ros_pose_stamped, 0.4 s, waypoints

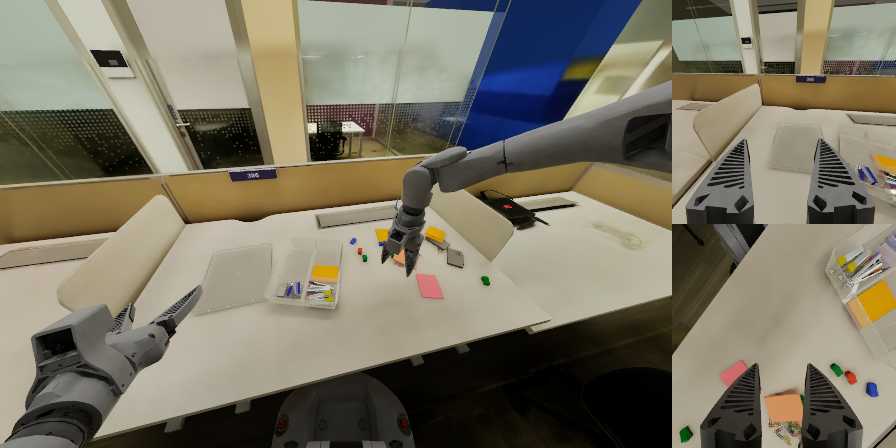R 484 -187 100, 0 -1 -100, 63 78 -1, 83. L 285 411 234, 86 32 -39, 35 -94 0, 119. Base. Camera 56 27 631, 78 0 -62, 0 -100 0
right_pose: {position: {x: 0.4837, y: -0.1865, z: 0.1000}, orientation: {x: 0.335, y: 0.942, z: -0.005, w: 0.001}}
right_gripper: {position: 0.0834}
left_pose: {position: {x: 0.2851, y: 0.4106, z: 0.2339}, orientation: {x: -0.821, y: -0.149, z: -0.542, w: 0.100}}
left_gripper: {position: 0.1192}
base: {forward: 0.0000, left: 0.0000, turn_left: 0.000}

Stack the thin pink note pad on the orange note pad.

right_pose: {position: {x: 0.4695, y: -0.3109, z: 0.0896}, orientation: {x: 0.107, y: 0.994, z: -0.002, w: 0.001}}
right_gripper: {position: 0.0848}
left_pose: {position: {x: 0.2852, y: 0.4105, z: 0.2340}, orientation: {x: -0.821, y: -0.149, z: -0.542, w: 0.099}}
left_gripper: {position: 0.1191}
